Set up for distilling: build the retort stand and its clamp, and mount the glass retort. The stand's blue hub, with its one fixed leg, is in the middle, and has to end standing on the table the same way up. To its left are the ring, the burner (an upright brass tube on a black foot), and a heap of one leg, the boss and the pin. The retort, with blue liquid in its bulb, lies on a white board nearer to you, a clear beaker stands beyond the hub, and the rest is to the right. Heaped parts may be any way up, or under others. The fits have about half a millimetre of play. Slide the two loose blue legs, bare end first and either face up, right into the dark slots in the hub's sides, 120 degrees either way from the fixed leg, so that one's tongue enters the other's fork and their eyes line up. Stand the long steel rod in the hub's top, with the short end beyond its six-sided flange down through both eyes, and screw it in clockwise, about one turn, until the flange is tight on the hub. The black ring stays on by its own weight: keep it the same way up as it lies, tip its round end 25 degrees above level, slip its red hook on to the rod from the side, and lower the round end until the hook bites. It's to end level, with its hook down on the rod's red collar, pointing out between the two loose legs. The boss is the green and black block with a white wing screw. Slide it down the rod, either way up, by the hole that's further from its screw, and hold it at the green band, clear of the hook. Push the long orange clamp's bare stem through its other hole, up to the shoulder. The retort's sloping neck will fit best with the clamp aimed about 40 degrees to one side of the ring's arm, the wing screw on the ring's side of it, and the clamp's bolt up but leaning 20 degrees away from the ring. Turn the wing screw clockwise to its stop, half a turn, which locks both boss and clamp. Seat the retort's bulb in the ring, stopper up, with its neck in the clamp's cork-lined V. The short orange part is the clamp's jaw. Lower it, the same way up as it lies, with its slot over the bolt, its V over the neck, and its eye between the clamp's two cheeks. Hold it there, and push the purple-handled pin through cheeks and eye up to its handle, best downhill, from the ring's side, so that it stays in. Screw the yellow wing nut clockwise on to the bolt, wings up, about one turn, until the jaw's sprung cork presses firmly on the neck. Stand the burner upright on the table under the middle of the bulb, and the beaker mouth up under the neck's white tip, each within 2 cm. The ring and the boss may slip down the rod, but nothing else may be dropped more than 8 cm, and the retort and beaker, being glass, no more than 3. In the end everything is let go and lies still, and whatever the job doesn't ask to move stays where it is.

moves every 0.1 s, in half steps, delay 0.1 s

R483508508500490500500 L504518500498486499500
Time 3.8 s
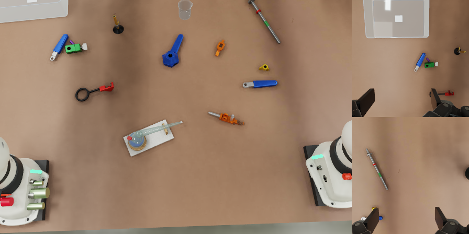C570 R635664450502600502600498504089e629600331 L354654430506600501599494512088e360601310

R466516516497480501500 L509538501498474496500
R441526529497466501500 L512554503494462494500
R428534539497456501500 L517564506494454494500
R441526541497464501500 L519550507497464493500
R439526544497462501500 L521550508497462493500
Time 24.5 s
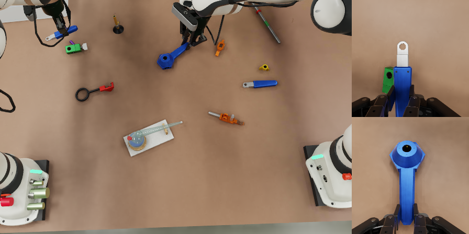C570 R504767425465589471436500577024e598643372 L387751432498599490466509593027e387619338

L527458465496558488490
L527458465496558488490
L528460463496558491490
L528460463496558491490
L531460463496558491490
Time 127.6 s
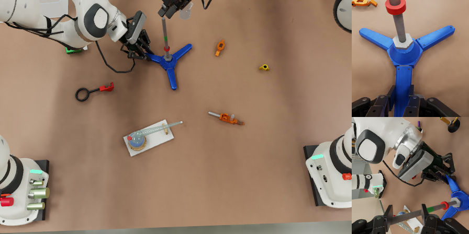C570 R486707416437563455540576550050e601625360 L469768413556581481468500405026e365644363

R484484521547460511500
R484482521547458511500
R484482521547458508500
R484482521547456508500
R485488519533468507500
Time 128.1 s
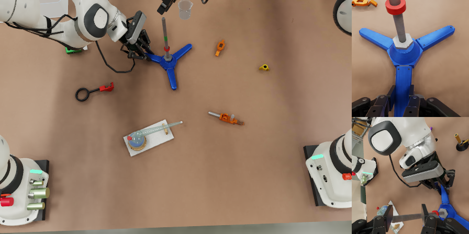C570 R484703417442571459522562576050e600624358 L469768413556581481468500405026e365644363

R489496517523478505500
R493504515512486503500
R496508514511490502500
R496508514509490501500
R496508514509492501500
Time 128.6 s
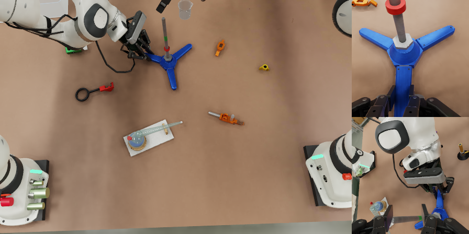C570 R483701417444573461514555583050e599623358 L469768413556581481468500405026e365644363

R494506513506494502500
R491504511
R490506508
R492506505
R494504501
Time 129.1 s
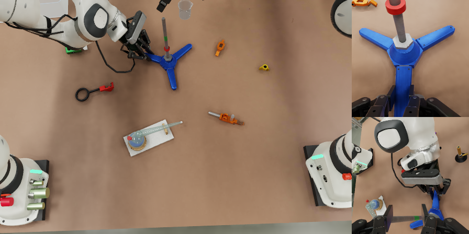C570 R483701419445575462511551585050e598624358 L469768413556581481468500405026e365644363

hold
hold
R501496498
R504496498
R504498498
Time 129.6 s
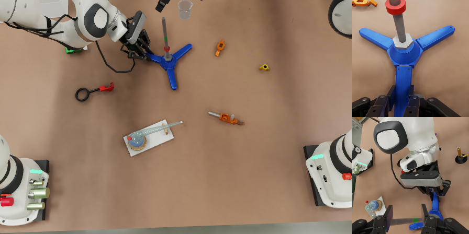C570 R482702420445574462510551585050e598626359 L469768413556581481468500405026e365644363

R505498496
R505498496
R504498498
R504498498
R504498498
R502492501509488501500
R499486502521478504500
R496480502530468505500
R493478503535462505500
R494478501535458505500
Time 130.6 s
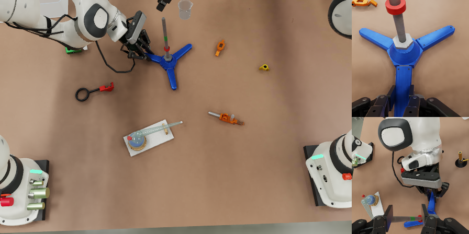C570 R482701420448577463501544590050e597626359 L469768413556581481468500405026e365644363

R494478501536458506500
R496480502535456505500
R497482501535456505500
R497482501533454504495
R497482501533454504495
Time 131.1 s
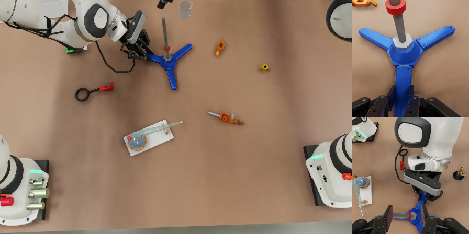C570 R481697420455583468475523594049e596625357 L469768413556581481468500405026e365644363

R498484499531454503500
R497484498531454503500
R498486496531452503500
R498488496529452502500
R499488494529450502500
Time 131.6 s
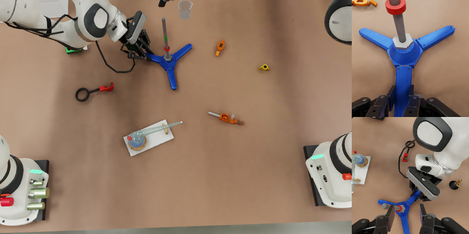C570 R481695420462588472451506587045e594625356 L469768413556581481468500405026e365644363

R500488493528450501500
R500490493528450501500
R503490492526450500500
R504492490524450499500
R504492490524448499500
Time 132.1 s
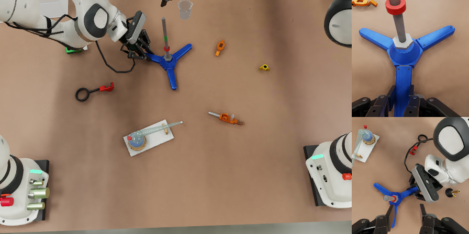C570 R481694419469593478427492568045e593625355 L469768413556581481468500405026e365644363

R502492489522448500500
R503494488522448500500
R504494486523448498500
R504496486523448498500
R506498483521446497500
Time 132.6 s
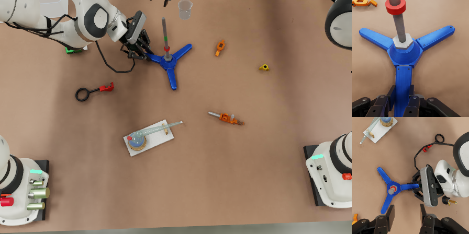C570 R482693417478596484409485538045e591624353 L469768413556581481468500405026e365644363

R508502479519446496500
R512504474519446493500
R515506472517446492500
R517508470517446492500
R518508469517446492500
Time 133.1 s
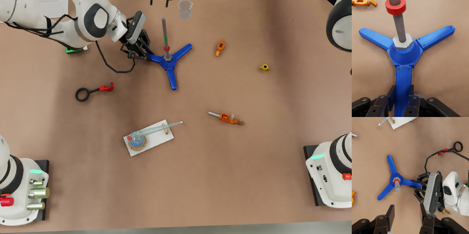C570 R482693415485598489401485508045e591623351 L469768413556581481468500405026e365644363

R518508469515446491500
R518508469514444490500
R518506469513446491500
R517506470511450490500
R516506475510460492500
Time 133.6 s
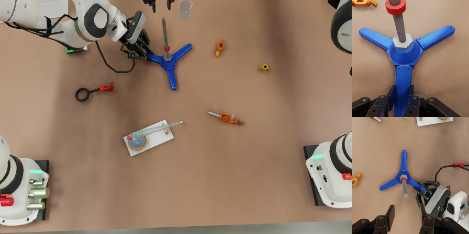C570 R484694411493600494404492474045e591621349 L469768413556581481468500405026e365644363

R516506475510460492500
R516506475508458491500
R513504475507464493500
R511502479505476496500
R508502484504486498500
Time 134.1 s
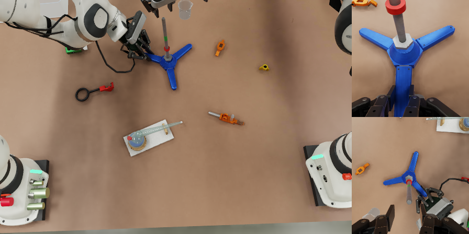C570 R486696408499600499413499450045e591620347 L469768413556581481468500405026e365644363

R509502486501490498500
R506502490500494500500
R505502489
R504500490
R503500492
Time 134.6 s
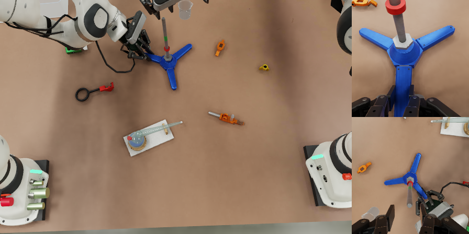C570 R487696407501600500416501446045e591619346 L469768413556581481468500405026e365644363

hold
hold
hold
R494502501
R496500500
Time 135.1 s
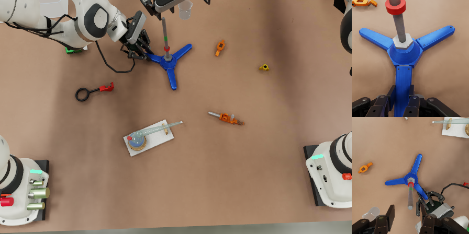C570 R488696407501600501416501446045e592618346 L469768413556581481468500405026e365644363

R495500497
R497500498
hold
hold
hold
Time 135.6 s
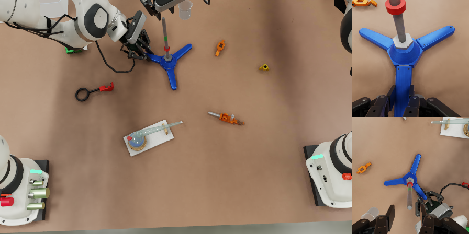C570 R487696406500600500416500446045e592618346 L469768413556581481468500405026e365644363

hold
R493508503500486500500
R490518505503474499500
R486530508503472499500
R486540508501476498500
R487540509501482498500
R489538510503490499500e500522531
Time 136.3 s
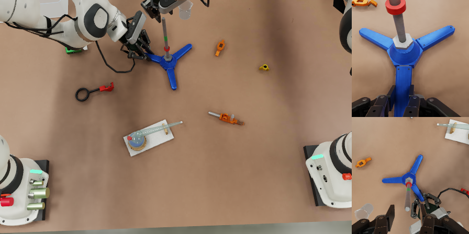C570 R486698406500600499423499436045e592618346 L469768413556581481468500405026e365644363

R492534509503494499500e502520530
R494530510
R495526511
R495526511
R495526511
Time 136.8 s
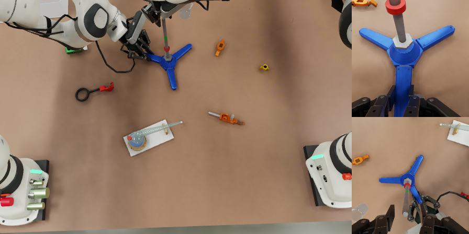C570 R486703406499600498426498432045e593620349 L469768413556581481468500405026e365644363

R496526510506502499500e502518523
R496520510506502499500e502516523
R495516511
R497510512504504498500
R495508511504504498500
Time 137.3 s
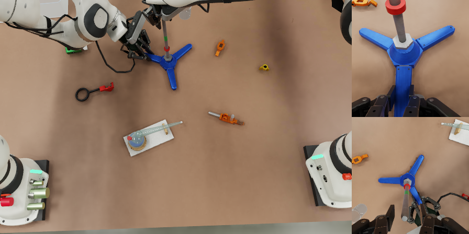C570 R486705406499600498427498432045e594621351 L469768413556581481468500405026e365644363

R495508511504504498500
R495506511504504498500
R496506510
R495504508
R496500507
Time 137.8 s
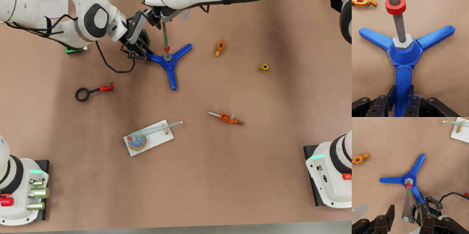C570 R486707407500600500426500432045e594621352 L469768413556581481468500405026e365644363

R495498504
R499496502
R500498500
hold
R502500497
